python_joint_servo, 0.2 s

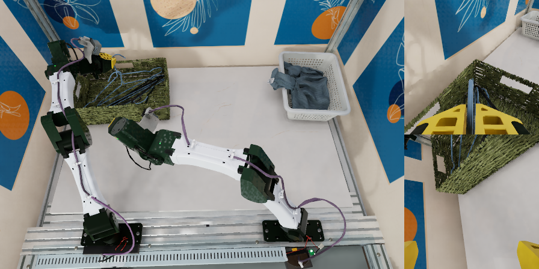R joints 70 126 118 -30 25 85, 278 235 229, 64 52 -56, -15 -63 -76, 80. L joints 17 144 138 -35 67 37, 605 337 226, 56 -79 -26, -81 -59 4, 4. Camera -167 -5 971, 50 0 -87, -2 -100 -1
right.servo_j([1.223, 2.195, 2.054, -0.518, 0.436, 1.481])
right.gripper.move(0.080)
left.servo_j([0.304, 2.507, 2.401, -0.616, 1.169, 0.639])
left.gripper.move(0.004)

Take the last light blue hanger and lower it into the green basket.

left.servo_j([0.303, 2.504, 2.358, -0.592, 1.160, 0.627])
left.gripper.move(0.000)
